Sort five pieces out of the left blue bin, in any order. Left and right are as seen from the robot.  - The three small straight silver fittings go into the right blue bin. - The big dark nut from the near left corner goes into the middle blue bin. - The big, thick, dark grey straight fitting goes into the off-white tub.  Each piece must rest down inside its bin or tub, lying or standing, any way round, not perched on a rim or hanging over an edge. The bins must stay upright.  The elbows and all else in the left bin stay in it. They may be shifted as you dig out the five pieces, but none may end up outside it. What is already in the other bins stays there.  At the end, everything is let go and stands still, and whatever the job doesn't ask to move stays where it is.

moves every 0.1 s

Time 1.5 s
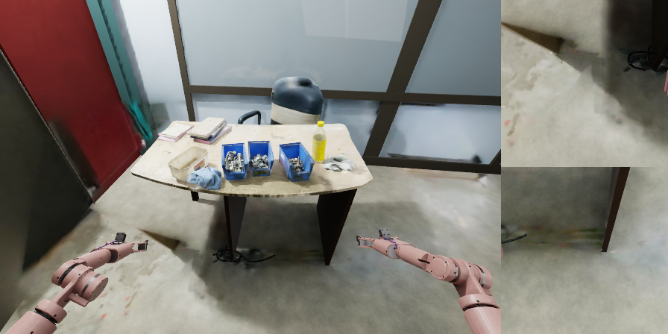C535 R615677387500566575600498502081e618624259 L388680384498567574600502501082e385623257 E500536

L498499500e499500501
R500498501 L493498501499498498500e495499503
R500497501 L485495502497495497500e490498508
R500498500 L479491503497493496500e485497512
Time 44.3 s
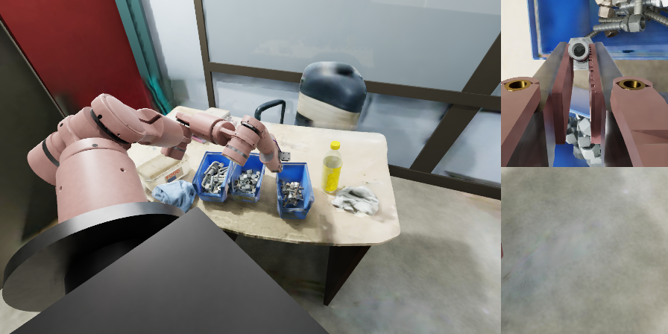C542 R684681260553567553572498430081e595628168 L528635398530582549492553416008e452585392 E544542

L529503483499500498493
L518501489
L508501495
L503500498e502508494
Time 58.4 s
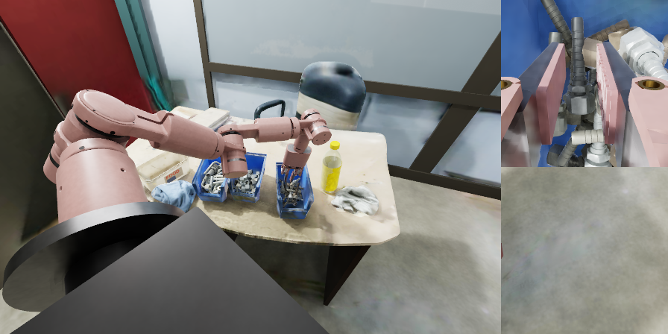C542 R684681260553567553572498430081e595628168 L540665414493598519599509491017e486583373 E544542

L504466494
L504455492
L494451496500501499500
L483450499499502499500
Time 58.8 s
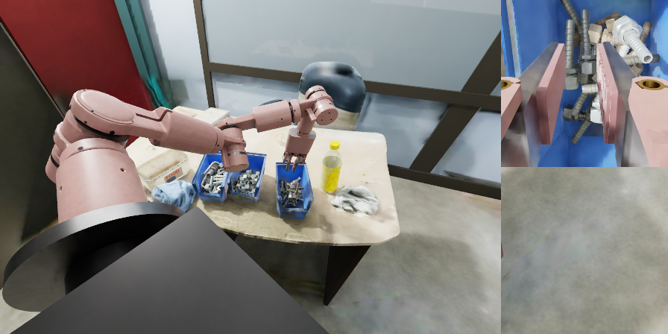C542 R684681260553567553572498430081e595628168 L538646411493598518599509490017e484581376 E544542

L465469507498504499500
L451489515497506499500
L443498519497505499500
L444502518497505499500
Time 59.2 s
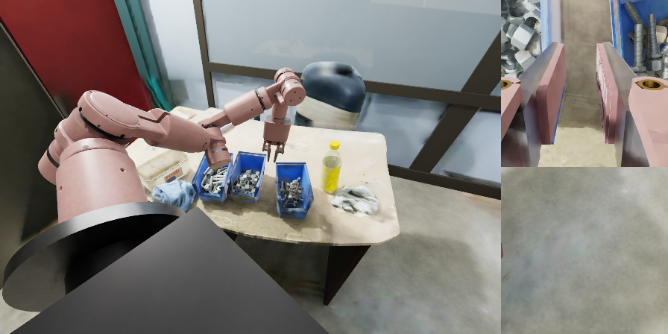C542 R684681260553567553572498430081e595628168 L518640417497599514598506482017e468586385 E544542

L442503518496505500500
L442502519496504500500
L442503519497504499500
L443502518497505499500
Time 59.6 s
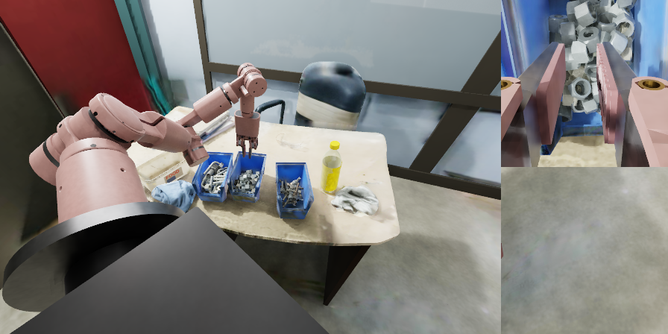C542 R684681260553567553572498430081e595628168 L493641425498600509596504473017e447589389 E544542

L442502518497505500500
L442502518497505500500
L441502518496505500500
L443502517496504500500
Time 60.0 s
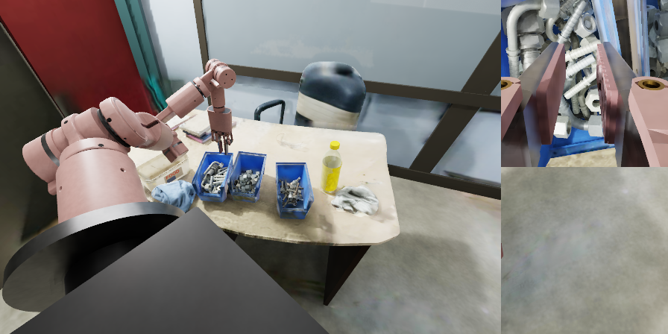C542 R684681260553567553572498430081e595628168 L469642433499600503593502464017e430587390 E544542

L451506515497503500500
L458512512497503500500
L476515507
L491518502
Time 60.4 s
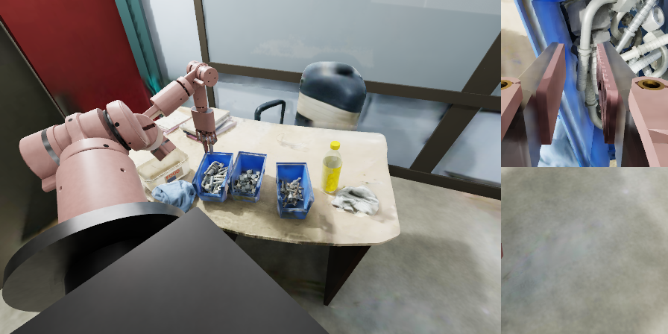C542 R684681260553567553572498430081e595628168 L455646438500600500592500461017e421586389 E544542

L498510500
L499502499
hold
hold
L502508500501502500500
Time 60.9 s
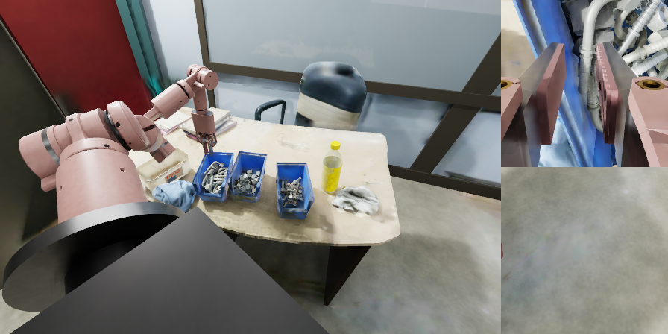C542 R684681260553567553572498430081e595628168 L455648438500600500592500460017e420587389 E544542

L503516500501505499500
L503522499500506499500
L502525499500505500500
L501521499
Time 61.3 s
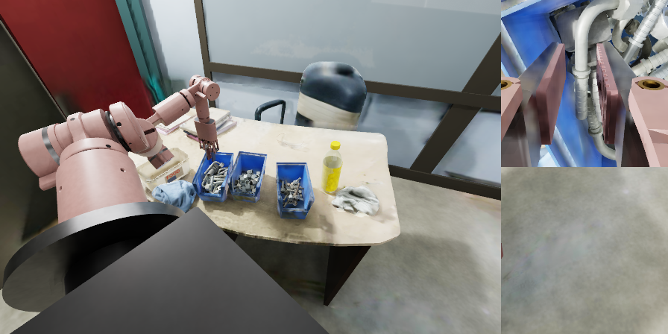C542 R684681260553567553572498430081e595628168 L457657438501600502588500453017e420590387 E544542

L500516499
L500508499
hold
hold
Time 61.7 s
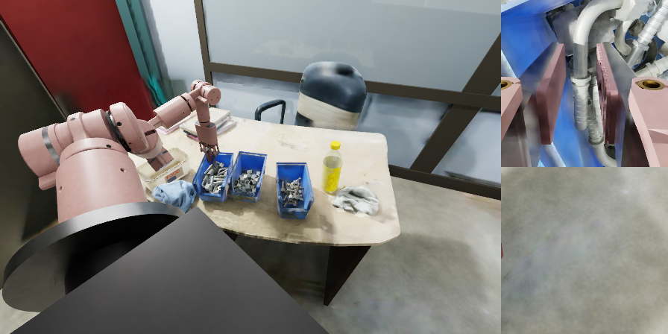C542 R684681260553567553572498430081e595628168 L456660438501600501588500453017e420592386 E544542

hold
L500503500
L500506499499500501500
L500507499
L500506500
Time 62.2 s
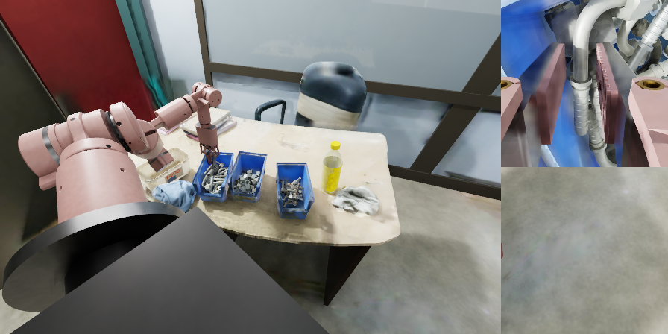C542 R684681260553567553572498430081e595628168 L456663438500600501588500453017e420592386 E544542

L500505500
L500505500
L500504499
L500503499
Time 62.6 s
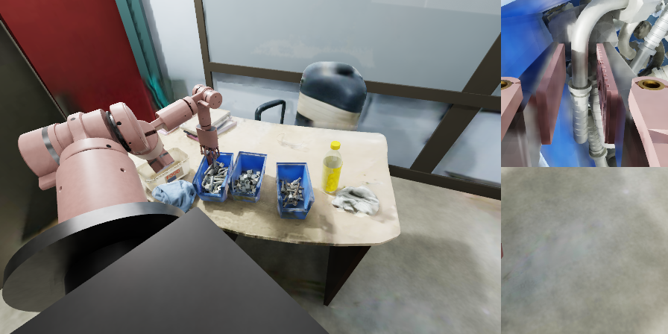C542 R684681260553567553572498430081e595628168 L456664438500600500588500453017e421593385 E544542

L500502500
L500502500
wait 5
L500500500500500500483
L500499500500500500483
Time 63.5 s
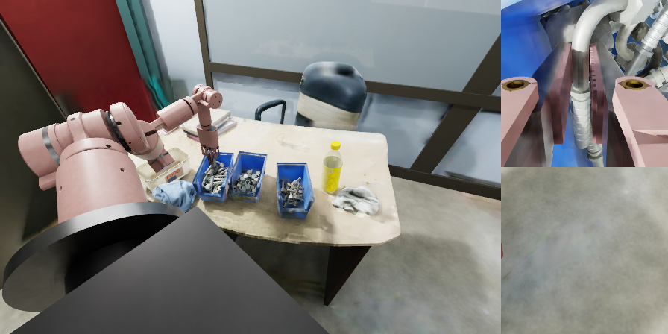C542 R684681260553567553572498430081e595628168 L457664438500600501588500452009e421593385 E544542

L499502498499500500492
L500500499500500500492
L499500500500500500492
hold
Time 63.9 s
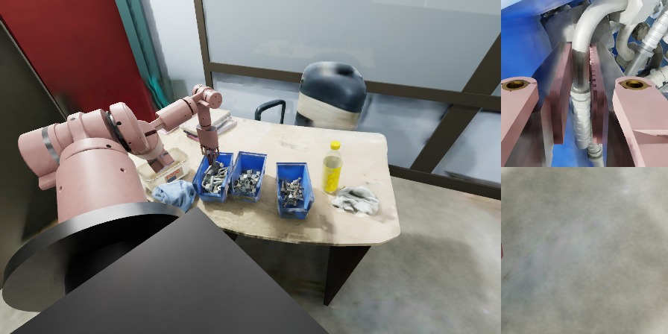C542 R684681260553567553572498430081e595628168 L457664438500600501588500453009e421593385 E544542

hold
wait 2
L500492499
L500483499
L501482499500498500492
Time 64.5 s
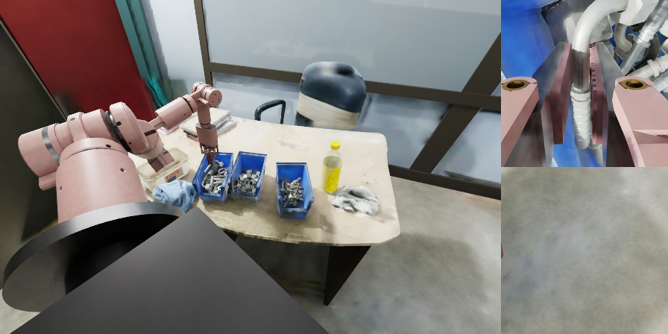C542 R684681260553567553572498430081e595628168 L456661437500600500588500453009e421592386 E544542

L503483498501496500492
L505491494501490500492
L506497490500485500492
L508499488500484500492
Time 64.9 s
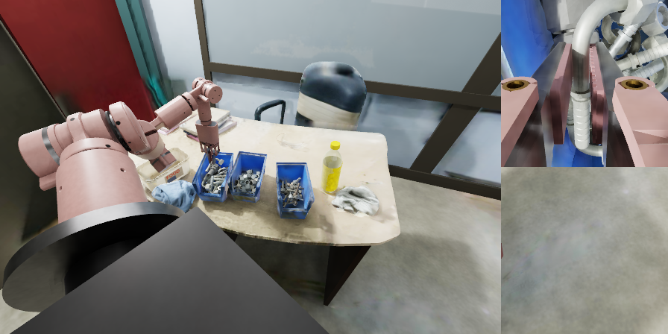C542 R684681260553567553572498430081e595628168 L458657435499600500594501466009e421593385 E544542

L508500488500484500492
L508501487500484500492
L508501487500484499492
L508500488500484499492
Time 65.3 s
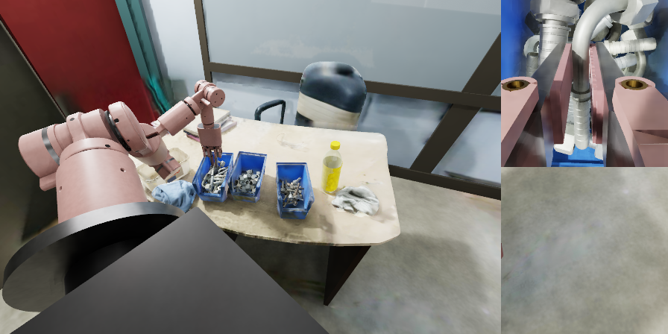C542 R684681260553567553572498430081e595628168 L461658428500600501600500495009e425598382 E544542

L508500488500484500492
L509500488500484500492
L508500487500484500492
L507502489500486500492
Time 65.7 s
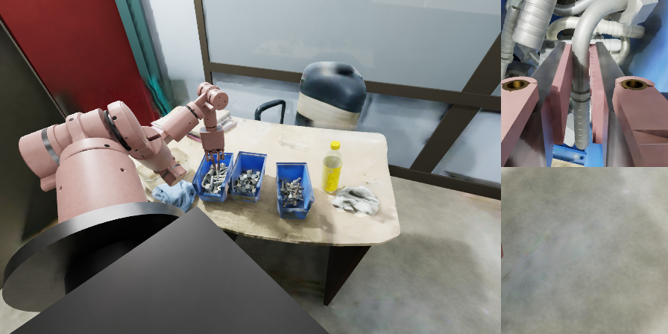C542 R684681260553567553572498430081e595628168 L464658423499600501598501520009e428603379 E544542

L505504491500487500492
L503508495500493499492
L503513497
L500514498
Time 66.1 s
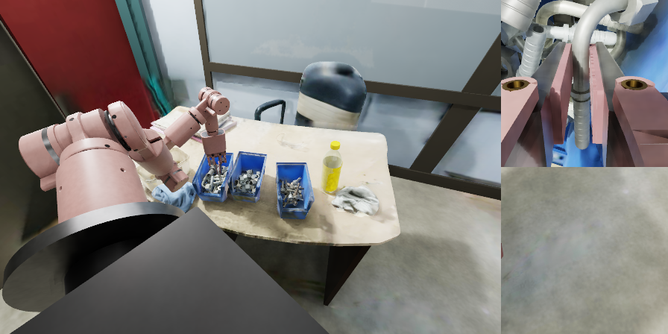C542 R684681260553567553572498430081e595628168 L466661421500600501596499529009e430606376 E544542

L499513499
L500508500
hold
hold
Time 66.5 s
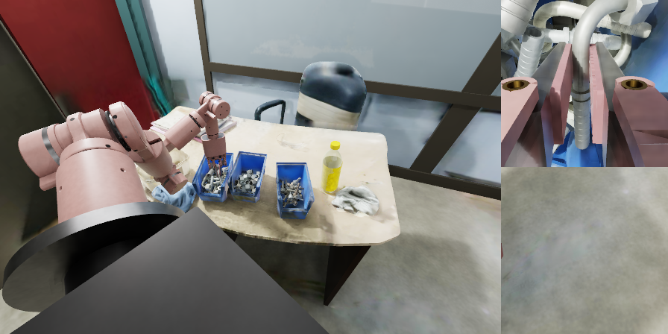C542 R684681260553567553572498430081e595628168 L466664421500600501596500529009e429607375 E544542

hold
L500500500500500501533
L500499500500500500533
L500499500500500500526
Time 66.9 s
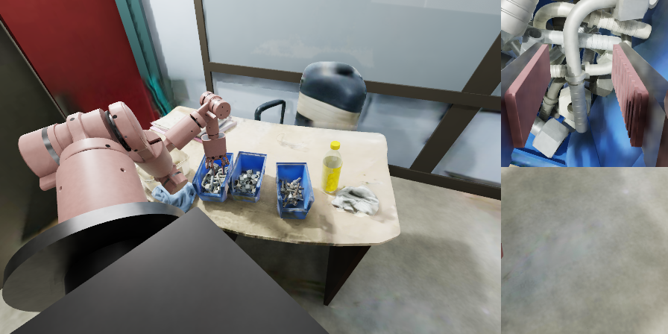C542 R684681260553567553572498430081e595628168 L465664421500600501596500529037e429606375 E544542

L500500500500500500507
hold
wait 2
L500490500
L500479501
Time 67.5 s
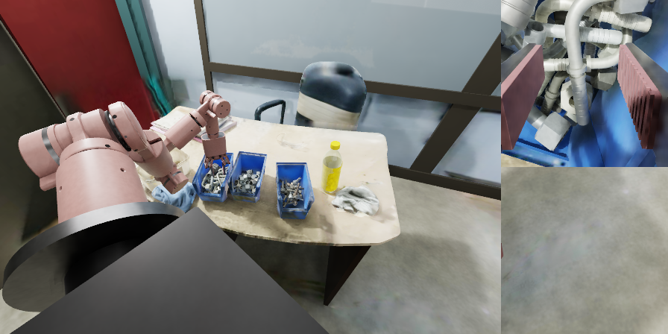C542 R684681260553567553572498430081e595628168 L466662421500600500596500528040e430605376 E544542

L496483508498509503500
L492488516497518506500
L489494521496523508500
L487498525496527509500
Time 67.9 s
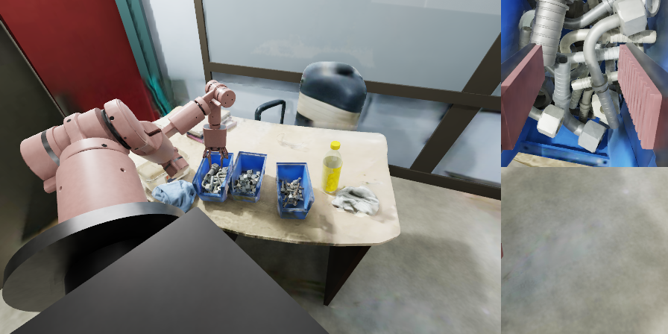C542 R684681260553567553572498430081e595628168 L462658428490599496599510499040e431596385 E544542

L487502521496523508500
L489505516497518507500
L493510509499509504500
L495515503
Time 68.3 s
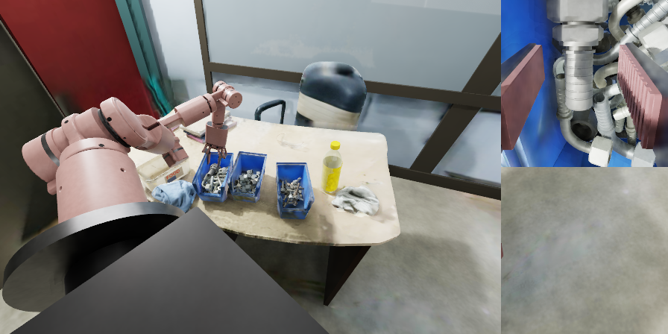C542 R684681260553567553572498430081e595628168 L458661434481598496596518477040e433590389 E544542

L497510500
L499502500
hold
hold
hold
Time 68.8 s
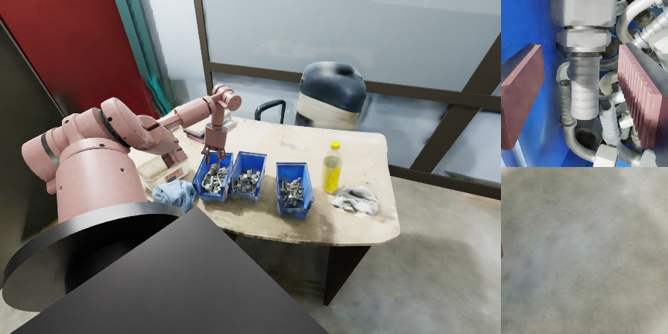C542 R684681260553567553572498430081e595628168 L457662434481598496596518477040e433590389 E544542

L499501495494500499487
L498503490489499499487
L499502491490498500492
L499501493491499500500
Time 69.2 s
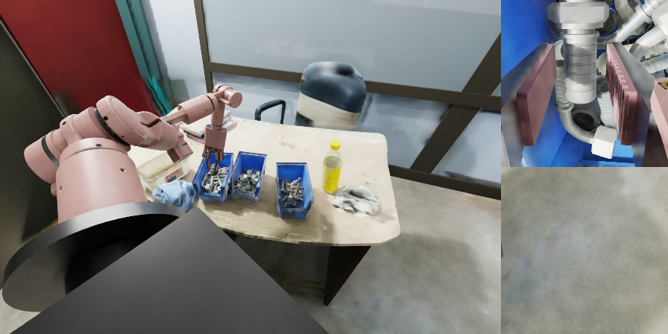C542 R684681260553567553572498430081e595628168 L457664430481597482596515476027e436587391 E544542

L500500496495499499500
hold
hold
hold
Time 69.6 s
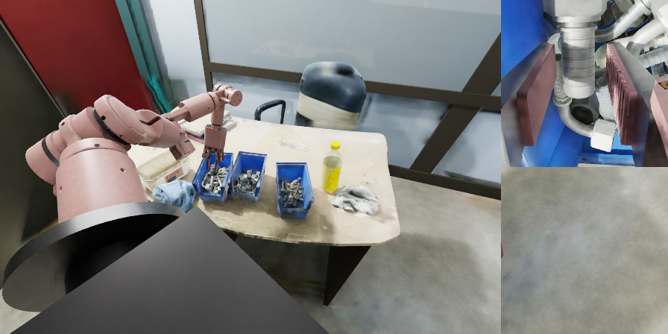C542 R684681260553567553572498430081e595628168 L457664429481596480596513476027e438585392 E544542

hold
L499504500
L497507501500499501500
L497507499
L499507498
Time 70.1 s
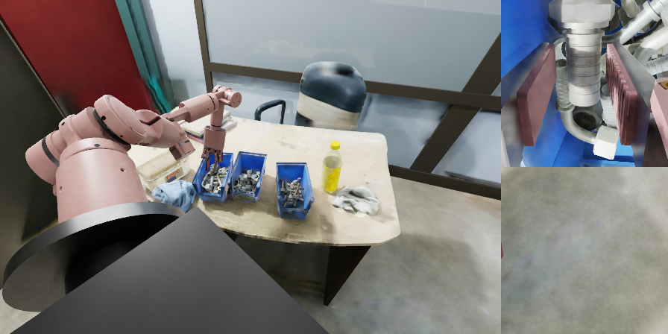C542 R684681260553567553572498430081e595628168 L456666430481596480596514477027e438585392 E544542

L499506499
L499506499
L499504499
L499503499
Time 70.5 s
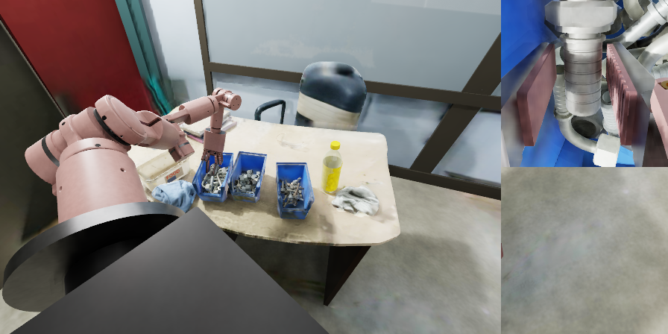C542 R684681260553567553572498430081e595628168 L455668429481596480596514477027e438587392 E544542

L499503499
L500503499
hold
L500500500
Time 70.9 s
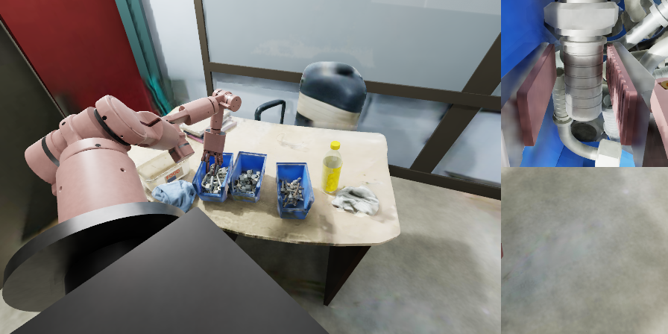C542 R684681260553567553572498430081e595628168 L455669429481596480596514477027e438587391 E544542

hold
hold
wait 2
L500500500500500500473
L500500500500500500473
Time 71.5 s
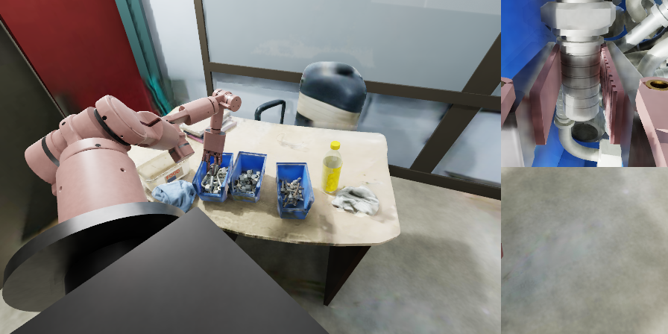C542 R684681260553567553572498430081e595628168 L455669429481596480596514477020e438587391 E544542

L500500500500500500481
L500500500500500500481
L500500500500500500481
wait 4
L500497500
L500494500
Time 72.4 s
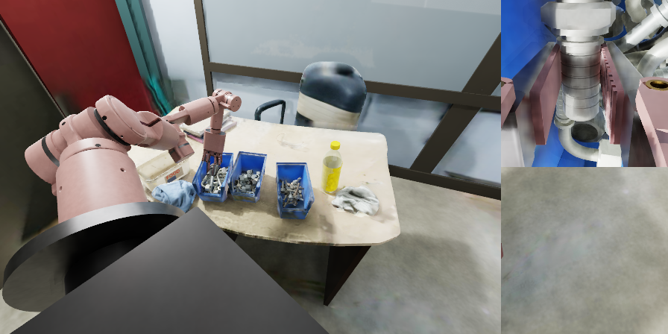C542 R684681260553567553572498430081e595628168 L455669429481596480596514477020e438587391 E544542

L500494500
L500494500
L500492500
L500490501
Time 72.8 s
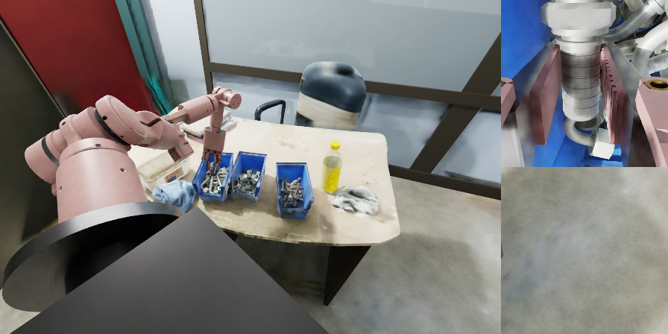C542 R684681260553567553572498430081e595628168 L455666428481596480596514476020e437586392 E544542

L500480501
L501470500
L501458501
L500450501
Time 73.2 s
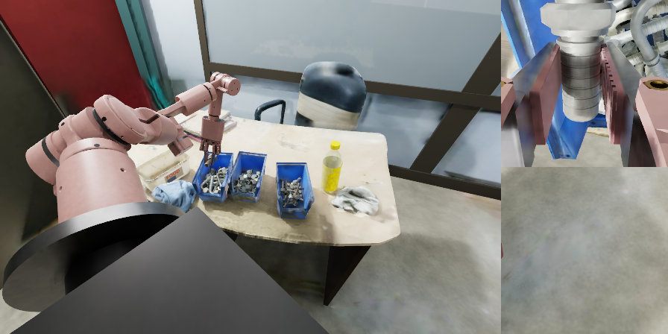C542 R684681260553567553572498430081e595628168 L455654428481596479596514476020e436583393 E544542

L491451503502502499490
L481455503502503498490
L462477504504508497490
L446495506506513495490
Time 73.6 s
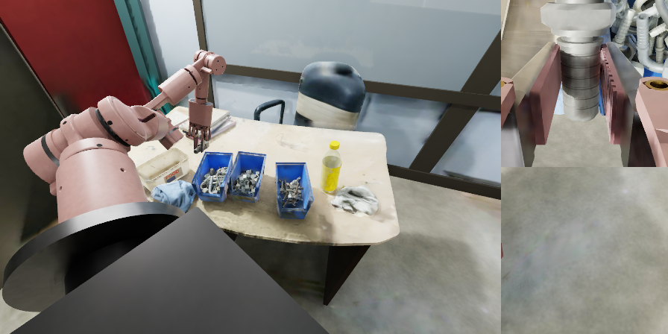C542 R684681260553567553572498430081e595628168 L444637430484598486594511467020e424579393 E544542

L439505503506513495490
L438507504506512495490
L440507503505512496490
L439507502505511496490
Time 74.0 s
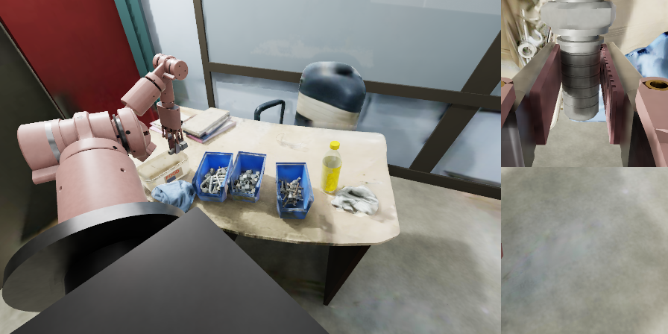C542 R684681260553566553572498430081e595628168 L418639432490599497586507449020e404585383 E544542

L446507501504509496490
L454505501504508496490
L469504501503506498490
L479503500502503499490
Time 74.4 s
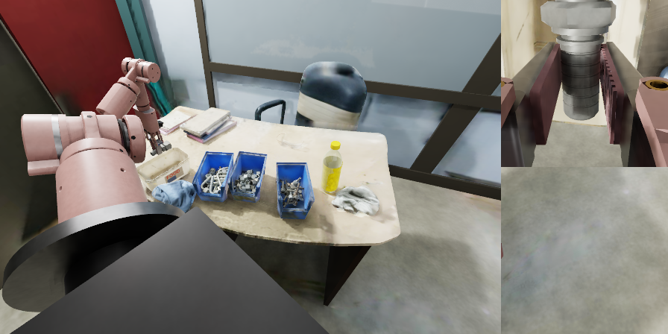C542 R684681260553566553572498430081e595628168 L402641433495600503579506439020e395587375 E544542

L490501500
L497500500
hold
hold
L500509500
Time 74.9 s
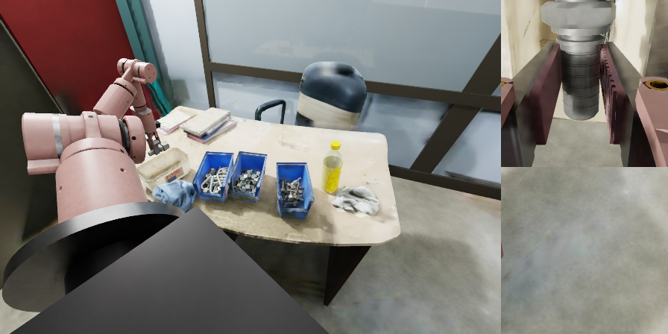C542 R684681260553566553572498430081e595628168 L400641433496600504579506439020e394587374 E544542

L500519501
L499530500
L498537501
L498539500
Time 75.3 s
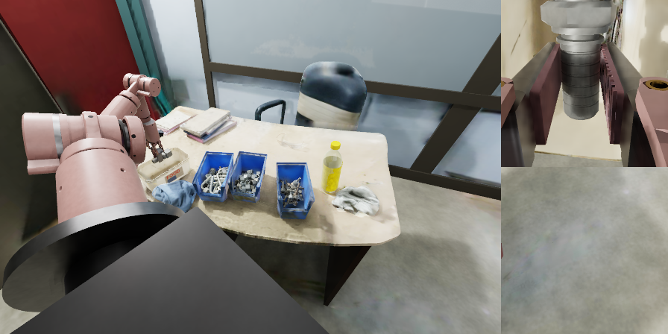C542 R684681260553566553572498430081e595628168 L400654435496600505579506439020e395592371 E544542

L498539500
L499536499
L499534499
L499526500
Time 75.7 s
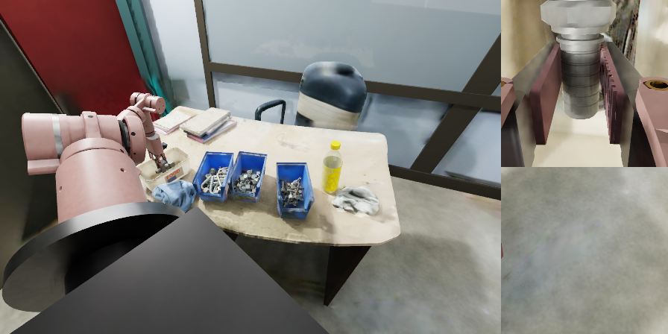C542 R684681260553566553572498430081e595628168 L399670435496600504579506439020e396596368 E544542

L499517500
L500509499
L500502499
hold
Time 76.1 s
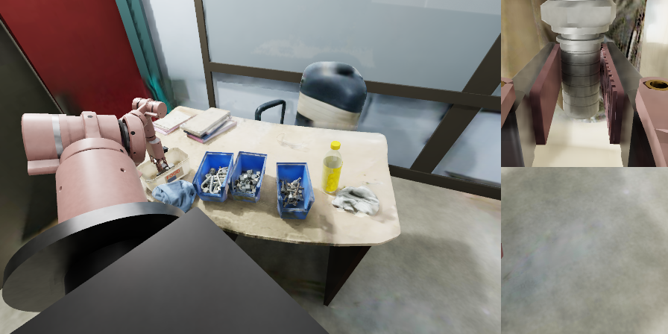C542 R684681260553566553572498430081e595628168 L398673435496600504579506439020e397597368 E544542

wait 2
L500500500500500499514
L500500500499500499508
L500500501500500500505
hold
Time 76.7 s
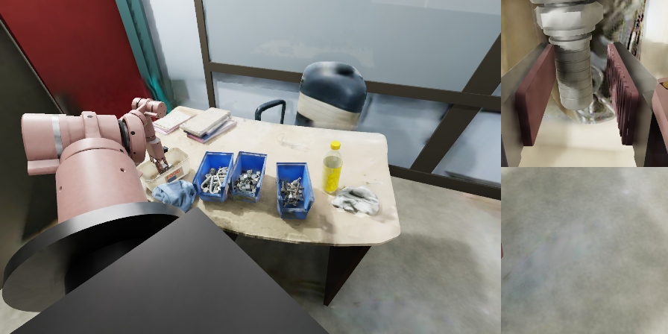C542 R684681260553566553572498430081e595628168 L399673435496600504579505439028e397597368 E544542

hold
hold
L500489500
L501479499
L501467499
